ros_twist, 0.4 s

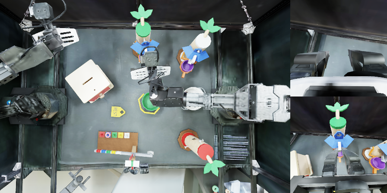R 210 -31 191, 86 11 -50, 12 -99 -1, 9. L 296 306 204, 63 12 -77, 18 -98 -1, 34. Camera 2 -3 852, 6 -3 -100, 0 -100 3

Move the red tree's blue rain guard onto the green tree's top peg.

right_twist: {linear: {x: 0.002, y: 0.001, z: -0.001}, angular: {x: 0.02, y: 0.03, z: -0.01}}
right_gripper: {position: 0.000}
left_twist: {linear: {x: 0.000, y: 0.000, z: 0.000}, angular: {x: 0.00, y: 0.00, z: 0.00}}
left_gripper: {position: 0.034}
